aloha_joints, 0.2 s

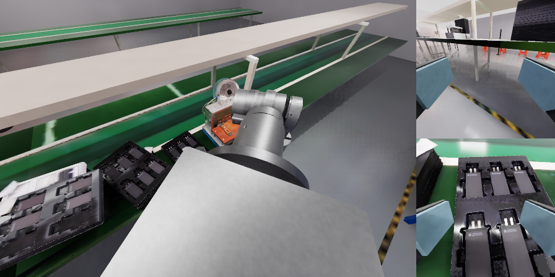R joints 85 -79 48 99 -39 -79 -102, 334 -437 81, 59 -38 -72, -51 -86 4, 82. L joints -80 -93 129 -14 -38 -88 11, 330 399 -23, 100 0 -2, 0 -100 1, 82. Torso joints 28. Base. Head -67 50. Camera 38 -57 784, 25 -60 -76, -92 -39 1
[-1.392, -1.617, 2.246, -0.241, -0.658, -1.537, 0.183, 1.00, 1.487, -1.384, 0.835, 1.735, -0.680, -1.380, -1.788, 1.00, 0.028, 0.000, 0.000, 0.000, -1.166, 0.877]

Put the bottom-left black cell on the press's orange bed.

[-1.392, -1.617, 2.246, -0.241, -0.658, -1.537, 0.183, 1.00, 1.373, -1.363, 0.772, 1.731, -0.778, -1.263, -1.699, 1.00, 0.028, 0.000, 0.000, 0.000, -1.164, 0.877]
